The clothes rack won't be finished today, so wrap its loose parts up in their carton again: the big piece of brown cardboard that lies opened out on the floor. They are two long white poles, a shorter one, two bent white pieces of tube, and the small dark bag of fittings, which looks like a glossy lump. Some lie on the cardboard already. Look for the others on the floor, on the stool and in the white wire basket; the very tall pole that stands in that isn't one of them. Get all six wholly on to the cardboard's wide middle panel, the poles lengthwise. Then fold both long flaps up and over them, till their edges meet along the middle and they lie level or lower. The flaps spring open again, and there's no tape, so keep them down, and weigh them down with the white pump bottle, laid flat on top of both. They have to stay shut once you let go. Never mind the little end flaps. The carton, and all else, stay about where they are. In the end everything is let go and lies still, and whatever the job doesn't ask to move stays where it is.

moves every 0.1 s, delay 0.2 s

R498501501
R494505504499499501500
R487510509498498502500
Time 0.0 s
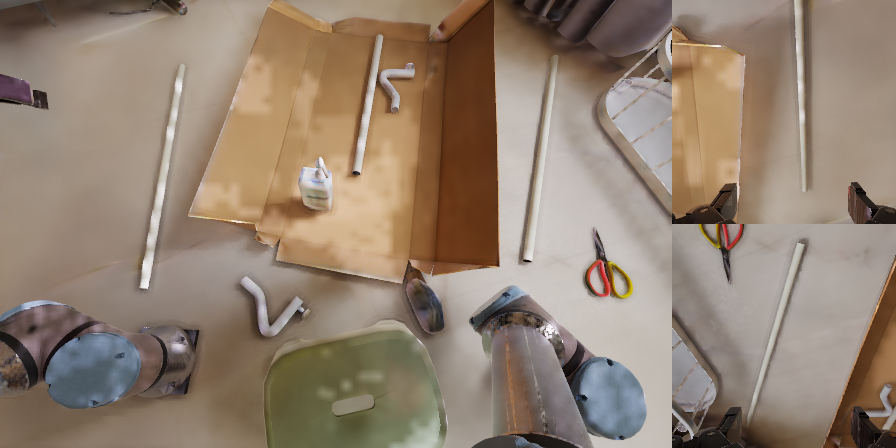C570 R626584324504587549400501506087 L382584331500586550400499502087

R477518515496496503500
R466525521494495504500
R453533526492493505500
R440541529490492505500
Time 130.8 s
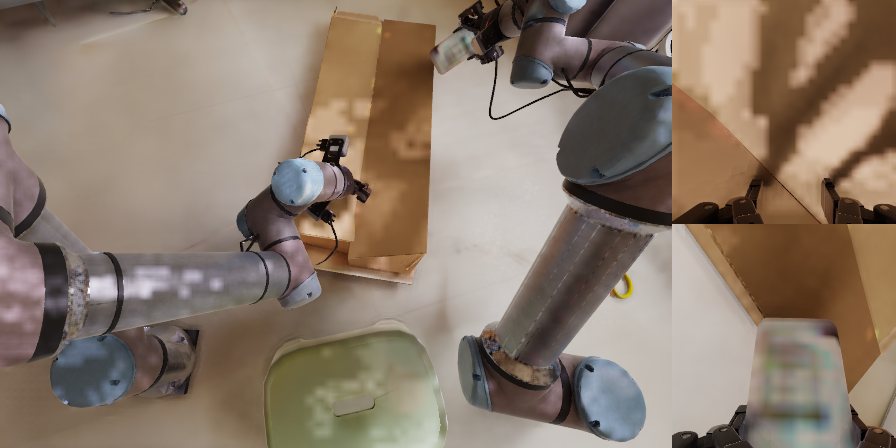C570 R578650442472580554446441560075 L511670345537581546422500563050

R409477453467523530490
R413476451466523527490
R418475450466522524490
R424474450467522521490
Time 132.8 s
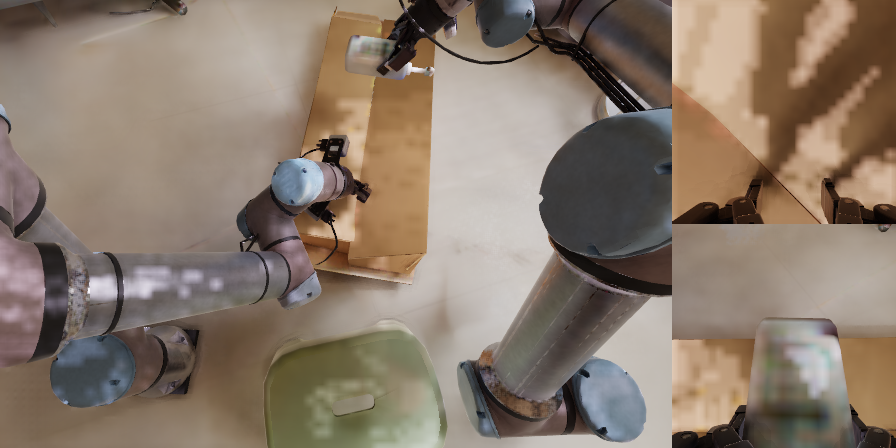C570 R523633407443582509516501599075 L511670345537581546422500563050

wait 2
R500511502
R500538504
R500571505
R500603503
R500615499
R500603496
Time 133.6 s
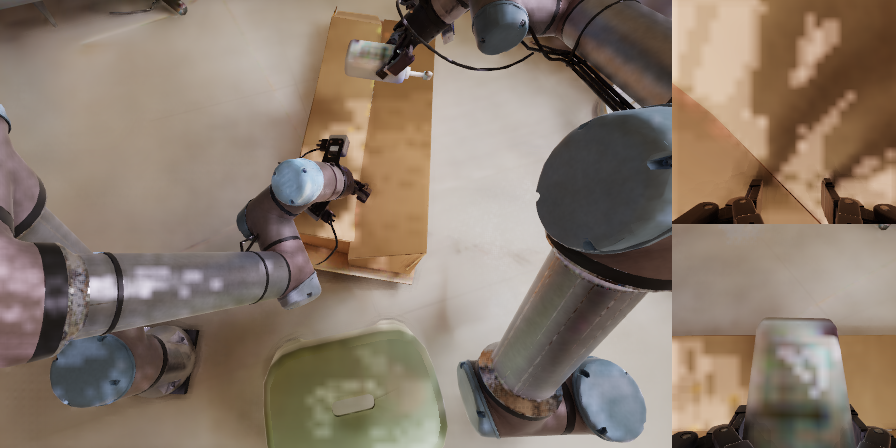C570 R523642408443582509516500599075 L511670345537581546422500563050

R501575495
R501548495
R500527496
R500515497
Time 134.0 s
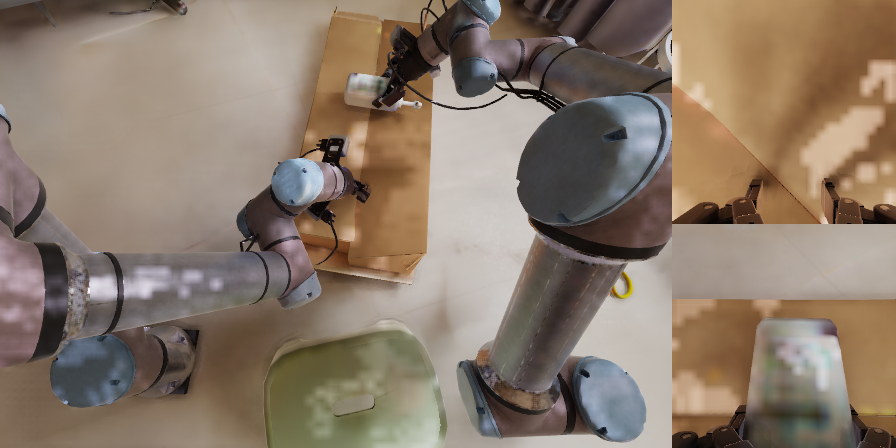C570 R523662408443582509516500599075 L511670345537581546422500563050

R500509498
R500506499
R500505499
R500504499
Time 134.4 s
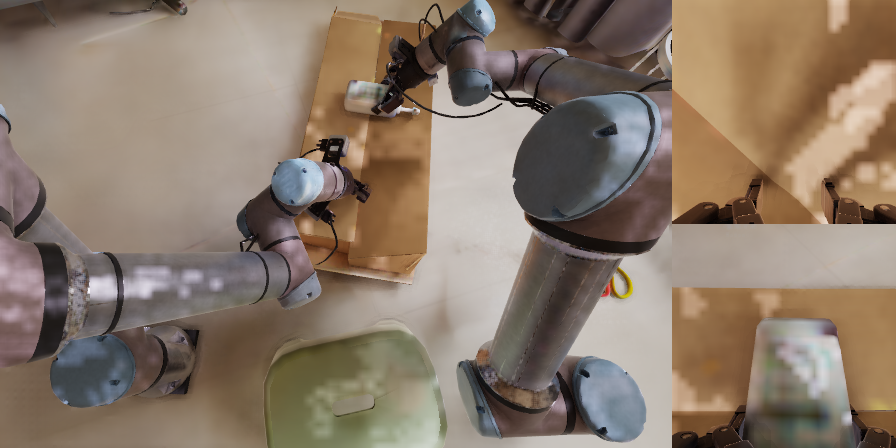C570 R523667407443582509516500599075 L511670345537581546422500563050

hold
hold
hold
hold
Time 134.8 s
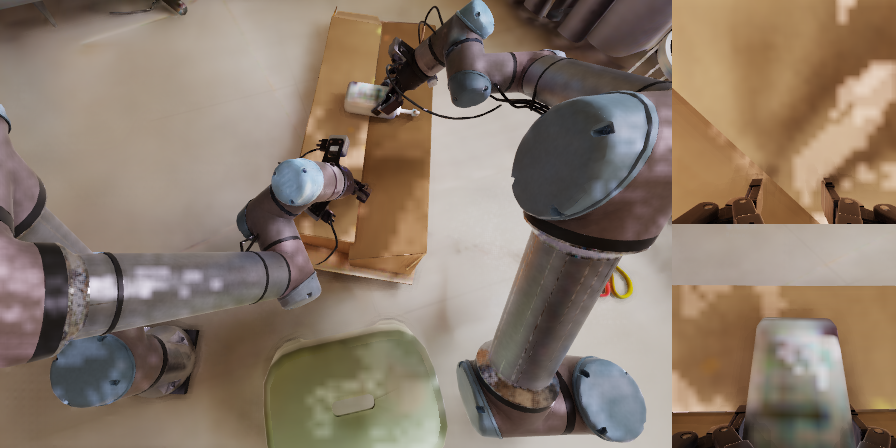C570 R523668407443582509516500599075 L511670345537581546422500563050

hold
hold
R500499500500500500514 L500499500500500501538
R500498500500500500512 L500499500500500501538
R500492500501500500512 L500499500500500501538
